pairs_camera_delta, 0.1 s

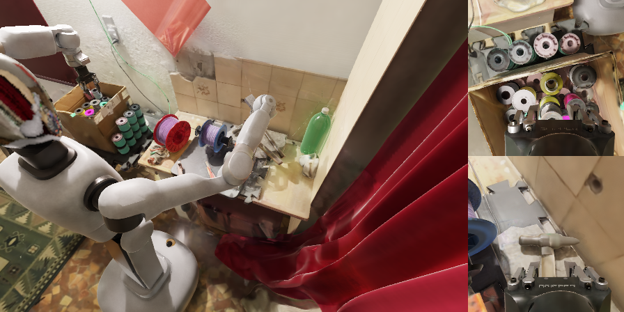R 80 -168 1262, -16 14 98, 80 -57 21, 41. L -738 -328 1218, -4 60 80, -56 65 -51, 46. Camera 1062, 0 -62 -79

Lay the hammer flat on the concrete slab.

done
